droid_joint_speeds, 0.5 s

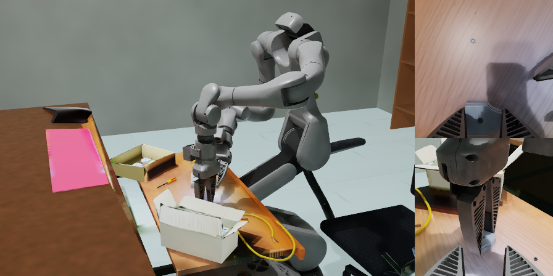R joints -81 -10 -38 -126 -9 -46 22, 415 202 63, 51 73 -45, 82 -57 0, 48. L joints -7 59 91 -111 -35 77 -43, 458 266 20, 0 0 -100, -88 -47 0, 41. Camera 962 1689 818, -32 -88 -34, -94 34 0

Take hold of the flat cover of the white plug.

[0.00, 0.00, 0.00, 0.00, 0.00, 0.00, 0.00, 0.60, -0.16, -0.06, 0.11, 0.19, -0.87, 0.06, 0.74, 0.69]
